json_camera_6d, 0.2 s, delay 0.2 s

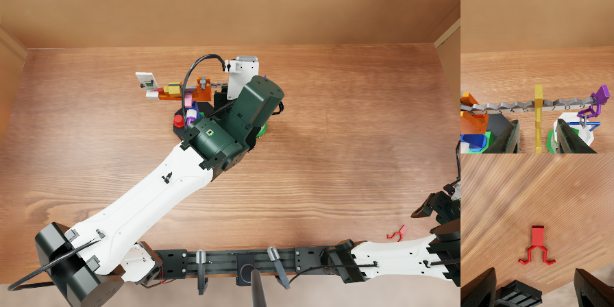R 526 186 682, -18 48 86, 70 67 -22, 56. L 21 -146 570, 3 -65 76, 100 3 -1, 27. Camera 785, -1 -32 -95
{"right": {"position": [0.526, 0.186, 0.682], "rotation": [0.687, -0.564, 0.458, 0.704, 0.674, -0.224], "gripper": 0.056}, "left": {"position": [0.021, -0.146, 0.570], "rotation": [0.016, -0.756, -0.655, 0.999, 0.033, -0.013], "gripper": 0.027}}

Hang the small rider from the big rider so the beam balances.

{"right": {"position": [0.523, 0.198, 0.701], "rotation": [0.688, -0.561, 0.461, 0.702, 0.675, -0.227], "gripper": 0.057}, "left": {"position": [0.021, -0.146, 0.570], "rotation": [0.016, -0.755, -0.655, 0.999, 0.032, -0.012], "gripper": 0.028}}
